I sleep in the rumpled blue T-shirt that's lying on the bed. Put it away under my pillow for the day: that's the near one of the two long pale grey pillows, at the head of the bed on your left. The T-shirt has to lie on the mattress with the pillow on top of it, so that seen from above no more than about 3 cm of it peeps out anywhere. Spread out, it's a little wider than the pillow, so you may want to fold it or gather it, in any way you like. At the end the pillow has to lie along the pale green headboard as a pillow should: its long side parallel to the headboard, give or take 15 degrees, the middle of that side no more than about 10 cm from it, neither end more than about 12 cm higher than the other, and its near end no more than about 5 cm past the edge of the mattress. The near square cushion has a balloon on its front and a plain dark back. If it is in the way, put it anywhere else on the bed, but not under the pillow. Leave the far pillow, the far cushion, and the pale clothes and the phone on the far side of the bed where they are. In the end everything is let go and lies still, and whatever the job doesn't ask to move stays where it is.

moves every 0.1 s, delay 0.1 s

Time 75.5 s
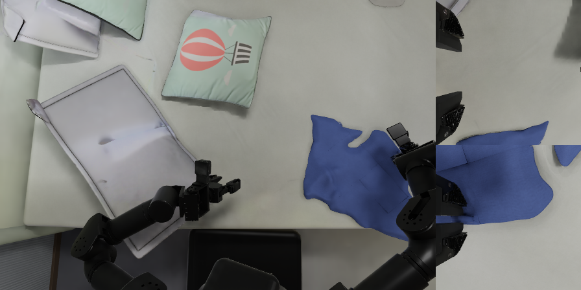C580 R660820289528595517585467541009e611702225 L488794265541584536591463482057e386742205

R522492509504501493492
R528489514506500489492
R531487517506499488492
R522486523506496489492
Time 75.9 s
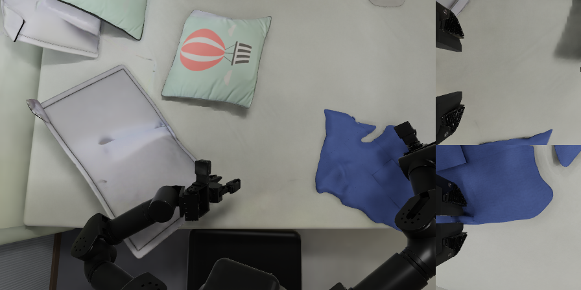C580 R671816292541589522580454537009e611703226 L488794265541584536591463482057e386742205

R516484530506493488492
R510487528505494491492
R502489528505492492492
R497487531506489492492e499503501
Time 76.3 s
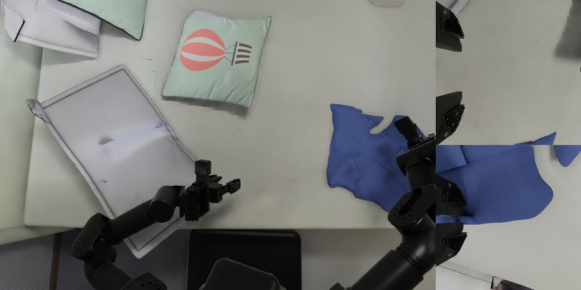C580 R677811303551580533569439540009e608705228 L488794265541584536591463482057e386742205

R493490528505490494492
R485493526504491496492
R480494526504488495492
R477494527504488496492
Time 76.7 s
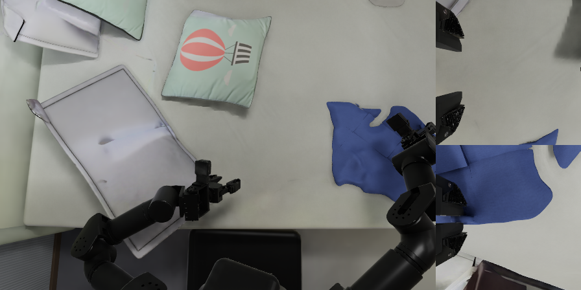C580 R674807314552572546556431545009e608706228 L488794265541584536591463482057e386742205

R477494524503489497492
R474493526503487497492
R474493525504487497492
R473494523504488497492
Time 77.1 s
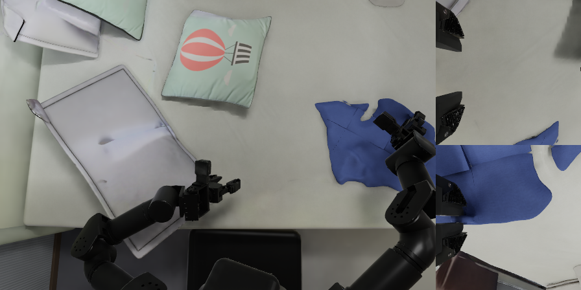C580 R664804325546567558544426550009e607705229 L488794265541584536591463482057e386742205

R471495522503487498492
R470495522502487498492
R471494520502488499492
R468495520502487499492
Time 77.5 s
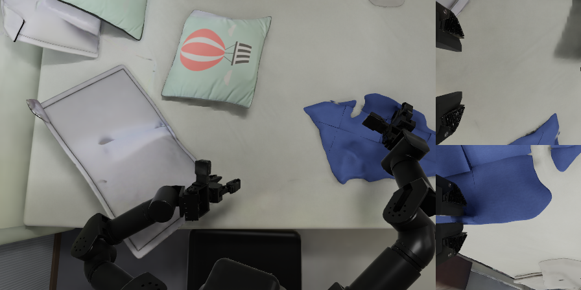C580 R652803333537563568532423554009e605704230 L488794265541584536591463482057e386742205

R468495519503487499492
R467496517502487499492e499502501
R467497516501487499492
R467498516502488500492
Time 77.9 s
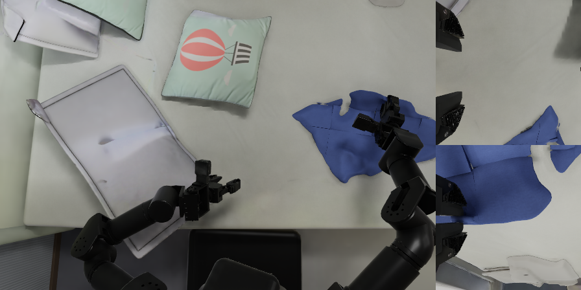C580 R639801341524561576520420557009e604704231 L488794265541584536591463482057e386742205

R467498514501487500492
R465498513500486500492
R467498512500487499492
R467499508500487499492
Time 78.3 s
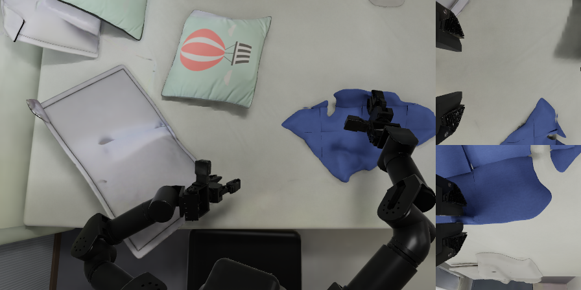C580 R625800346509560580509420559009e603705233 L488794265541584536591463482057e386742205

R465500506500487500492
R466500505499488500492
R465500504499487499492
R464500503499487499492
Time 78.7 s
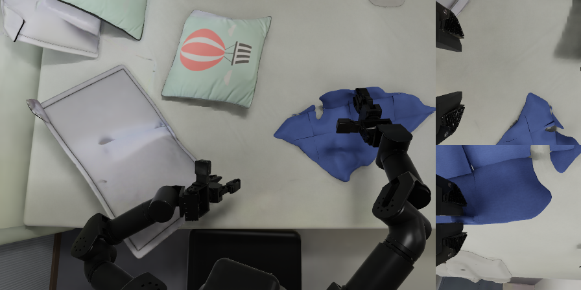C580 R610800349494561579497420560009e600705234 L488794265541584536591463482057e386742205

R466500502499487500492
R465501500499487499492
R466502497499487499492
R465502496499487499492
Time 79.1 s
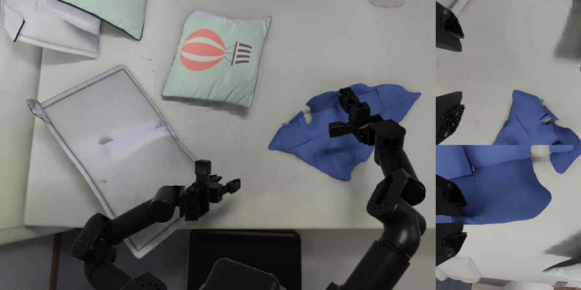C580 R596801348480562576485422560009e598706236 L488794265541584536591463482057e386742205

R467502494499487499492
R466504491499487499492
R466504490499487499492
R467505487498487499492e497501502
